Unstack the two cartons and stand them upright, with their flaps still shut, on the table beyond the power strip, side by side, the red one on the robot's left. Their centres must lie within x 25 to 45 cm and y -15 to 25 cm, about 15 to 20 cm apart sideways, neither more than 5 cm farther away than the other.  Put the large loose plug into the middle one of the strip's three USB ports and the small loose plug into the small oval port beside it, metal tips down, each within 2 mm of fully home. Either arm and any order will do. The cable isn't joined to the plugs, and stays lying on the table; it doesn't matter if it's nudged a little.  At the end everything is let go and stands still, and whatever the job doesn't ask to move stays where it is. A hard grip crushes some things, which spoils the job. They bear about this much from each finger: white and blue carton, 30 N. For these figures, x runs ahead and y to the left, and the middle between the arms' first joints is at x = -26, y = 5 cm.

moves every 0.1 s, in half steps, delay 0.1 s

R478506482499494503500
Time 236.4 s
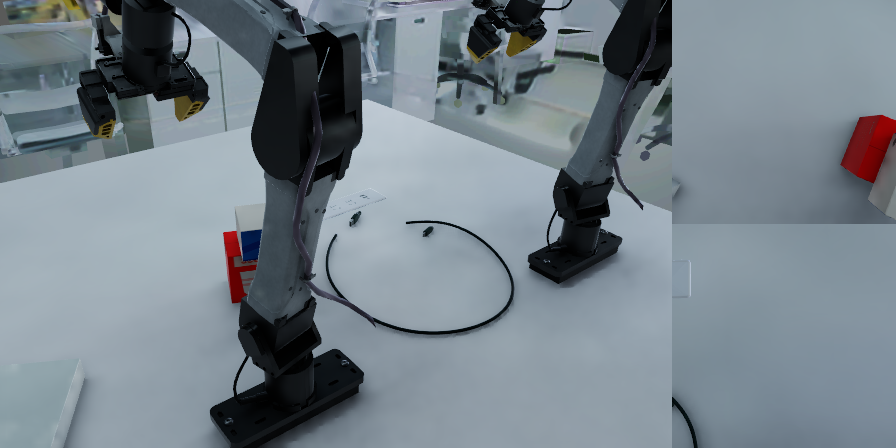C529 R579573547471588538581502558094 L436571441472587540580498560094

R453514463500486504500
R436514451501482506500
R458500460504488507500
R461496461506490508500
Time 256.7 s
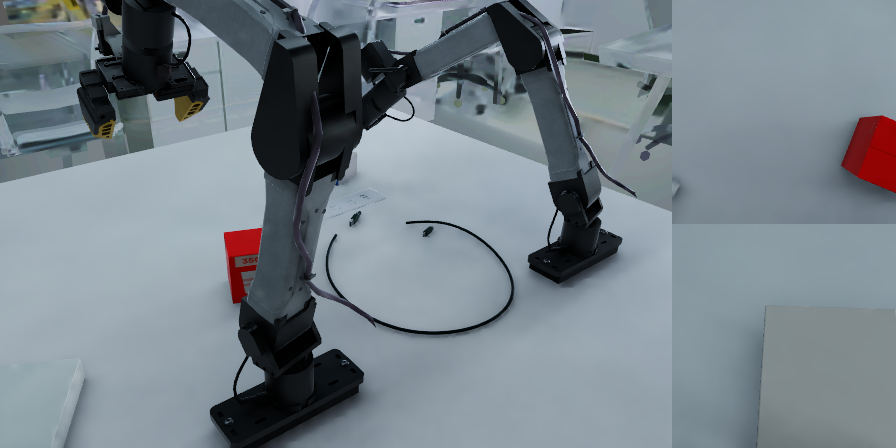C529 R501622566438569536549498587093 L436572441473587540580498560094

R478478424497486504500
R479478426497486504500
R478478418495484504500
R475478403495482503500
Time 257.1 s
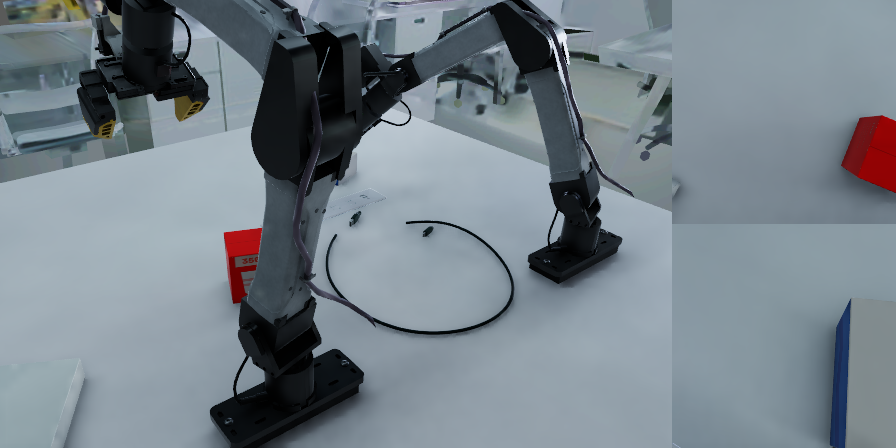C529 R497622555435570531542499591093 L436572441473587540580498560094

R480478418495486503500
R481480420495486503500
R481482416493486504500
R480484405492482502500
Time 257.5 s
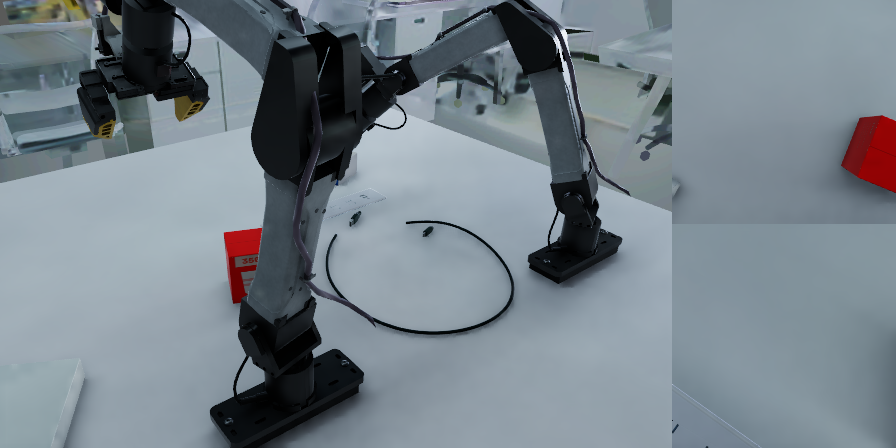C529 R492621544433570525535500594093 L436572441473587540580498560094

R485484418495486503500
R485480418495486503500
R483480415493484504500
R479480403493482504500
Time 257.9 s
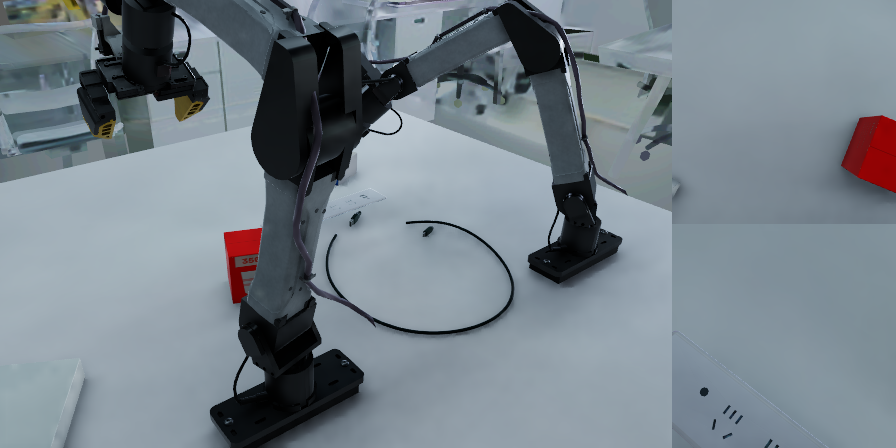C529 R488621532432571518528502596093 L436572441473587540580498560094

R486480420493486504500
R486480420492486502500
R483478415492484502500
R478476404493482504500
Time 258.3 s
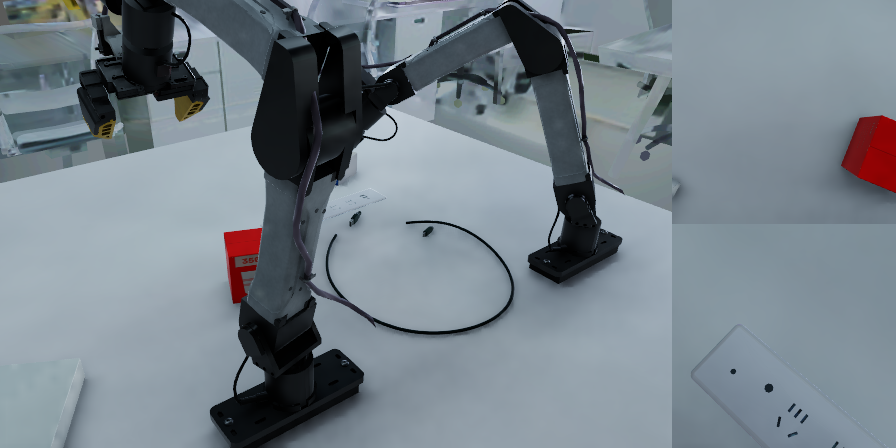C529 R485622521432572512521504598093 L436572441473587540580498560094

R477472422494484505500
R476470423494484505500
R471468418494484505500
R465468410492482506500
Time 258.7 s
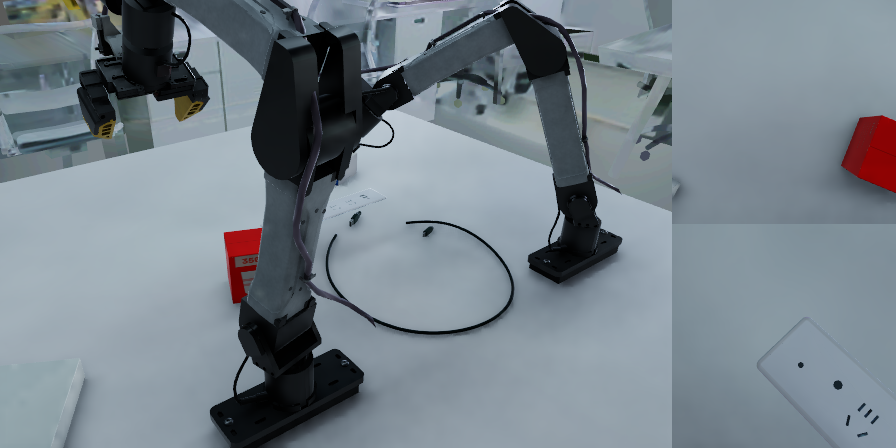C529 R483622509432573505513505599093 L436572441473587540580498560094

R470474421494484505500
R471484423493484504500
R471492418491484500500
R467496405491482500500
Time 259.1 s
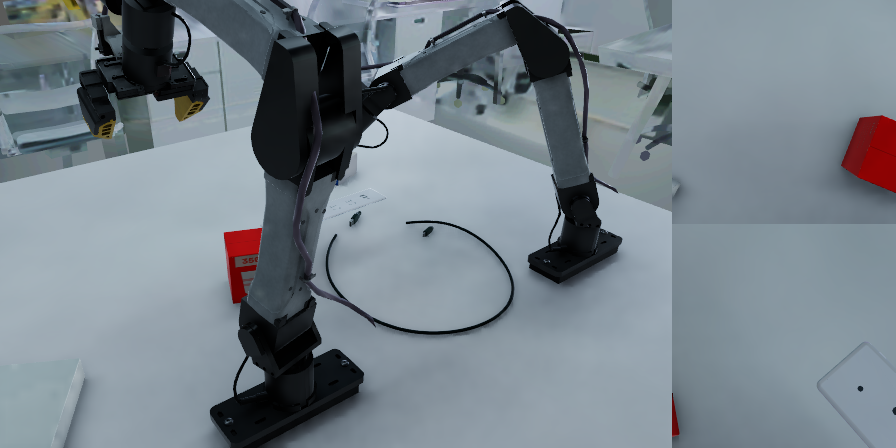C529 R478618498430571499505506600093 L436572441473587540580498560094

R474498419491484500500
R475500421490484498500
R473498417490484498500
R468496411491482500500
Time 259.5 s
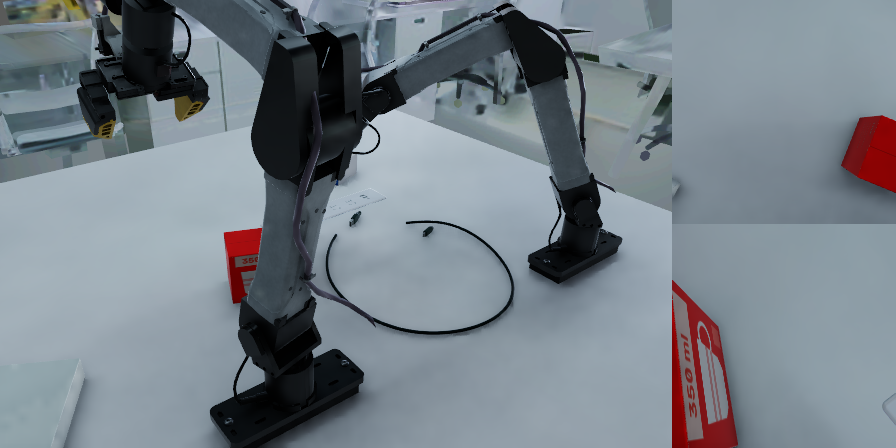C529 R475618487431572492498508600093 L436572441473587540580498560094

R476498418491484500500
R480500427492486497500
R481500438492488497500
R481498443493488499500
